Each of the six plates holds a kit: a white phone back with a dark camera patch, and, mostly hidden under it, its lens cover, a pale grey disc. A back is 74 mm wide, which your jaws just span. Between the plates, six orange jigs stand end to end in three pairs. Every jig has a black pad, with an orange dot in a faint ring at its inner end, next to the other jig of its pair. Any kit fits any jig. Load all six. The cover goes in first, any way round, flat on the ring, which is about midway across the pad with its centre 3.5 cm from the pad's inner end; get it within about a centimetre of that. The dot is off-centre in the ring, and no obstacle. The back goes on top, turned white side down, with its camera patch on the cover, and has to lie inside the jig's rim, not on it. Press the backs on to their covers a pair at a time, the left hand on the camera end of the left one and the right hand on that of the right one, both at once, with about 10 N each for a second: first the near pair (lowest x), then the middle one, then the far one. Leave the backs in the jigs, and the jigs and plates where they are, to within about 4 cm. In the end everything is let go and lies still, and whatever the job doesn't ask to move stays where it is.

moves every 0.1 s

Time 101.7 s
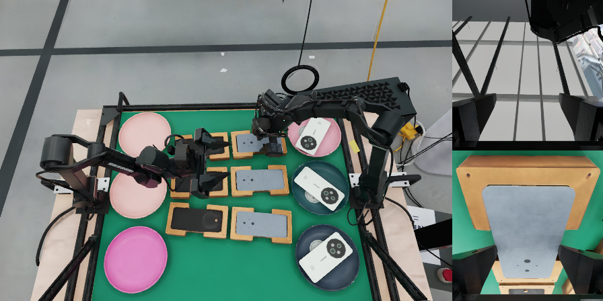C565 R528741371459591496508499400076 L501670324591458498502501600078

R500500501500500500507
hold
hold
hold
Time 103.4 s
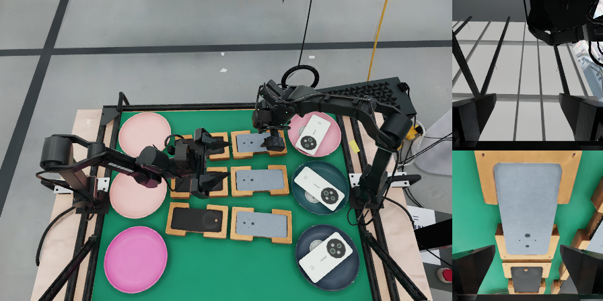C565 R528730371459591496508499400079 L501670324591458498502501600078

R510504503501495498500
R515505505502492497500
R520507506502490496500
R524508507502488496500
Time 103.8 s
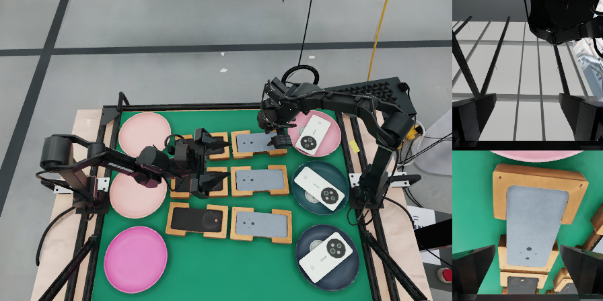C565 R533731373462592494518501402079 L501670324591458498502501600078

R527509506501487496500
R530510505501486496500
R532510504500484496500
R533509502500483496500
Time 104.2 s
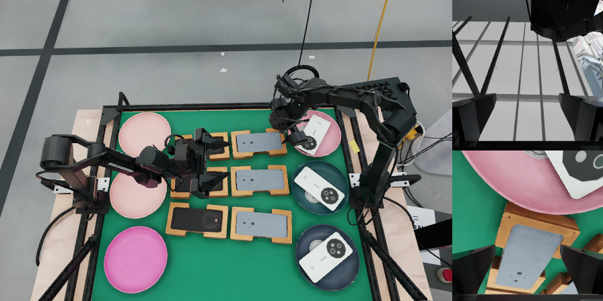C565 R545735376468594489536501407079 L501670324591458498502501600078

R534508501499482497500
R534507499498482499500
R533506498498483500500
R531506497498483501500
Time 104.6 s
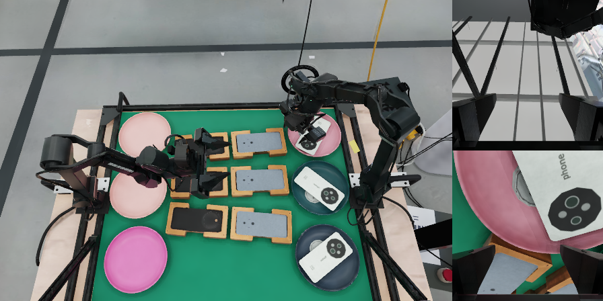C565 R560738376474594479560498420079 L501670324591458498502501600078

R529504495498484501500
R527503494497485502500
R524502494497486503500
R520501493497487503500
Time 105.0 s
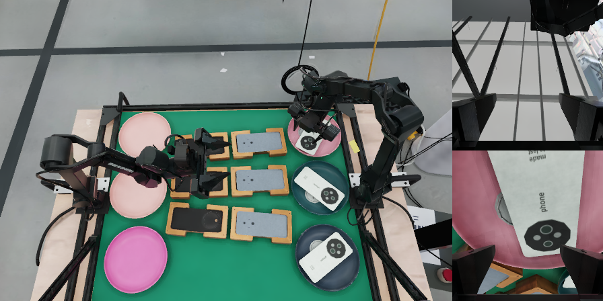C565 R570739375476593471575499434079 L501670324591458498502501600078

R517501493498489503500
R513500495498492503500
R510500497498494502500
R505500497499496501500
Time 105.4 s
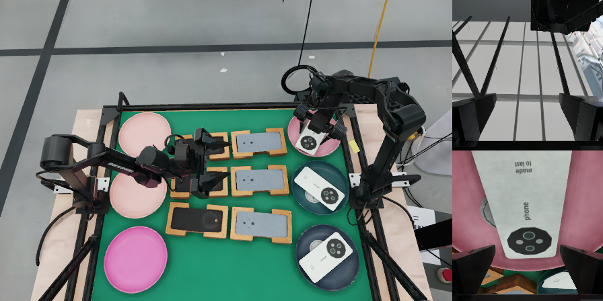C565 R575739373476591466581499442079 L501670324591458498502501600078

hold
hold
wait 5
R500502501
R500504501500498500500
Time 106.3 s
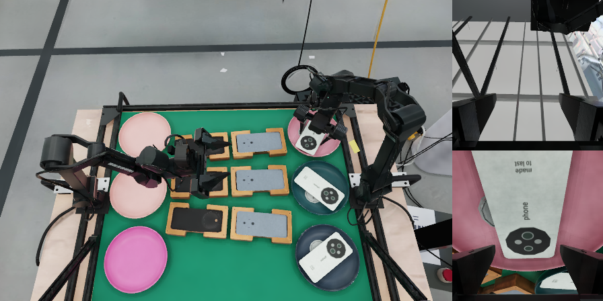C565 R575739373476591465582500443079 L501670324591458498502501600078

R500505500
R500504500500497500500
R500504500
R500504500499498500500
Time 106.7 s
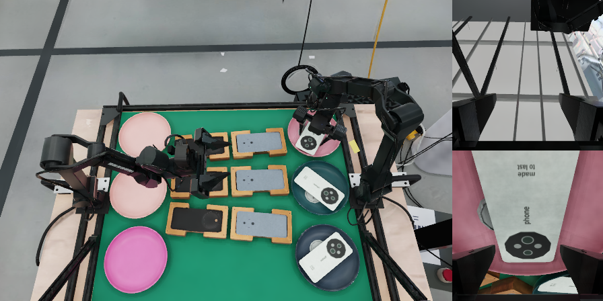C565 R575741373477591464584500446079 L501670324591458498502501600078

R500504501
R500504500
R500504501
R500503500
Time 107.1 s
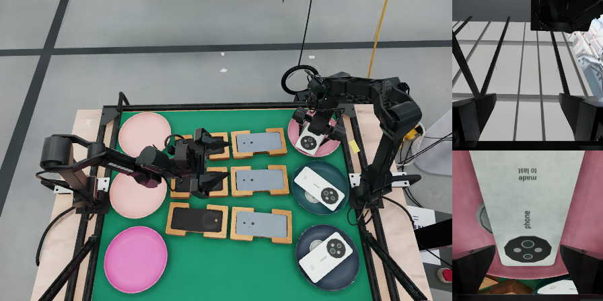C565 R575743373478590464584499446079 L501670324591458498502501600078

R500503500
R500504499
R500505500
R500504500
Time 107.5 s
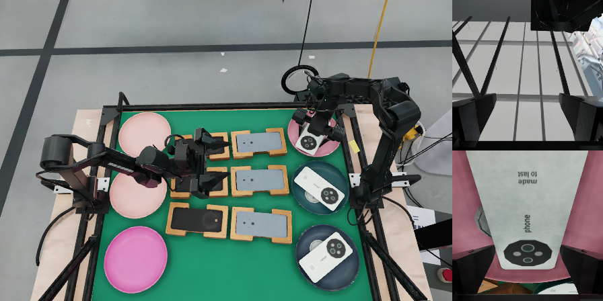C565 R575744373478590464584499446079 L501670324591458498502501600078

hold
hold
hold
hold
R500500500500500500460
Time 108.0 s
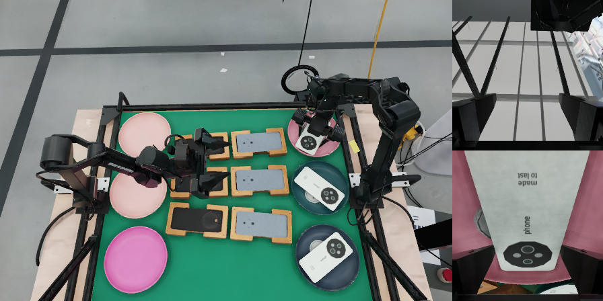C565 R575744373478590464584499447076 L501670324591458498502501600078

R500500500500500500460
R500500500500500500460
R500500500500500500460
R500500500500500500460
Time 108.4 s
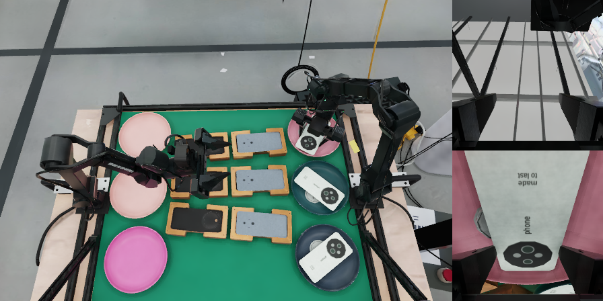C565 R575744373478590464584499447073 L501670324591458498502501600078

R499484500502507505490
R498468500503514510490
R487464493502516514490
R477468485500515515490
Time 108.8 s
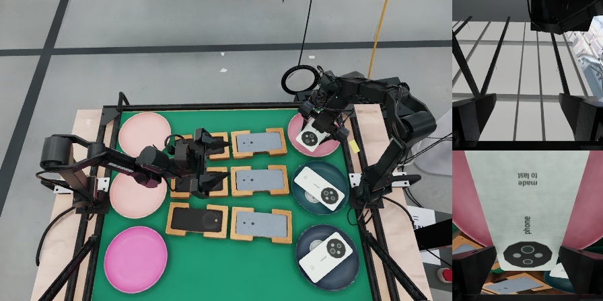C565 R572733371460587471574512433073 L501670324591458498502501600078

R469467479499514515490
R467465480499514516490
R466464478498513517490
R466463478497512517490
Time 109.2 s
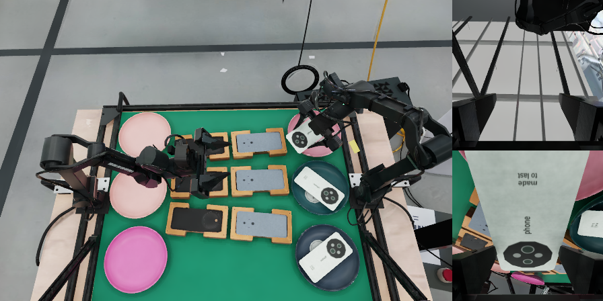C565 R559719363437575479555524420073 L501670324591458498502501600078

R466463478496511518490
R466463478496510519490
R467463478495508519490
R467463478494506519490
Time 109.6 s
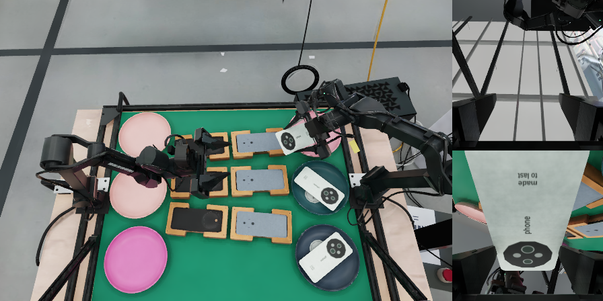C565 R546705354418556484537530412073 L501670324591458498502501600078

R467462478492505519490
R467462478492504520490
R467462478492504520490
R467463478491504519490
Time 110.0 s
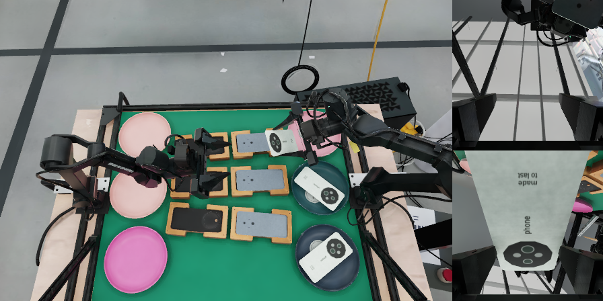C565 R533690345406530485524528407073 L501670324591458498502501600078

R467463478491503519490
R468462478491503519490
R468463478491503519490
R468463477491503519490
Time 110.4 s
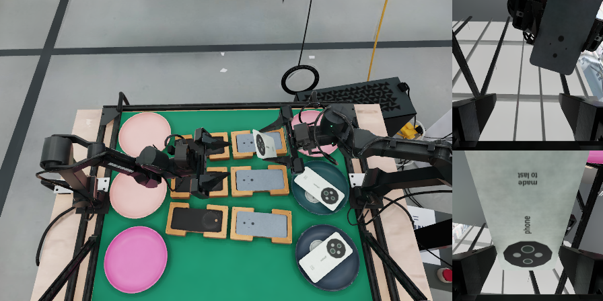C565 R519675335401504487514521403073 L501670324591458498502501600078

R469464479491503519490
R470465481491503519490
R474468483490503519490
R477471484490503519490
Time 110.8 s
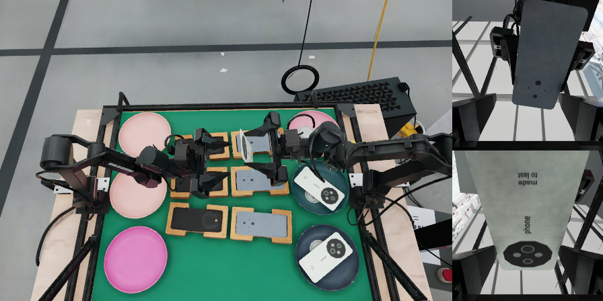C565 R508663327403477492505511401073 L501670324591458498502501600078

R482477488490504519490
R486482491489504519490
R493491496493502511490
R498497498498501504490
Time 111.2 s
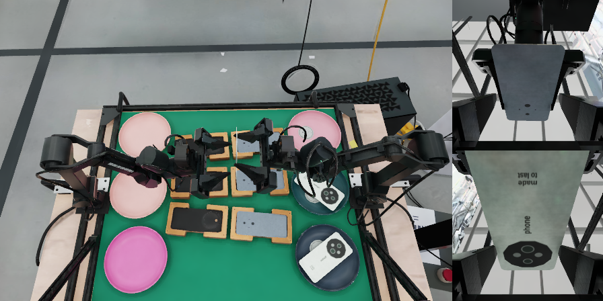C565 R503657324409458501499500400073 L501670324591458498502501600078

hold
hold
hold
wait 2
L503496500
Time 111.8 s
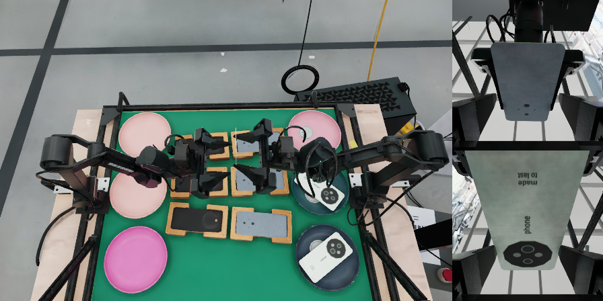C565 R503657324409458500499500400073 L502669324591458498502501600078

L507494499501500499500
L508493499
L507493499
L507494500
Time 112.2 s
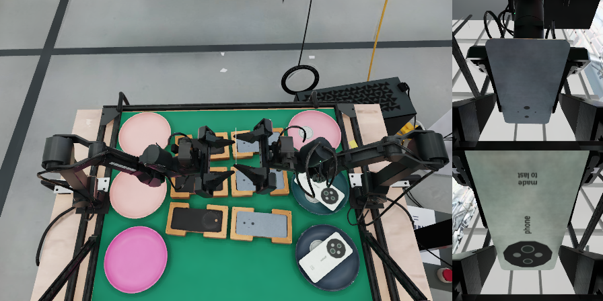C565 R503657324409458500499500400073 L504667324590457498503500600078

L507494499
L504496500
L502499499
L500500500500500500460
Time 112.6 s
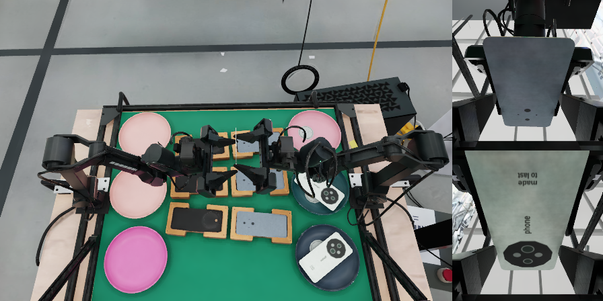C565 R503657324409458500499500400073 L506666324590457497503500600076

L500500500500500500460
L500500500500500500460
L500500500500500500460
L500500500500500500460
